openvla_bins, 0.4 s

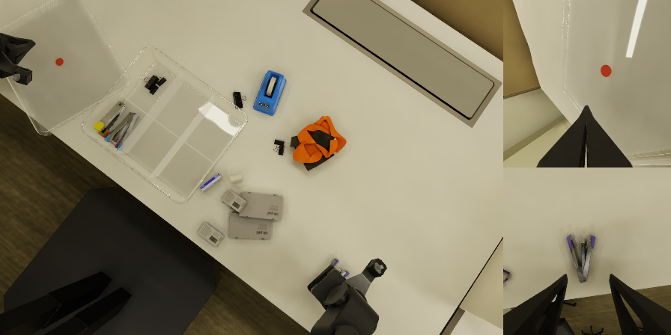R 171 262 753, 2 13 99, 67 74 -11, 62. L -516 -289 820, 42 -47 78, -43 65 63, 0. Camera 832, 0 -12 -99

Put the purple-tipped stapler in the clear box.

129 128 128 128 128 128 163 128 128 128 128 128 128 0
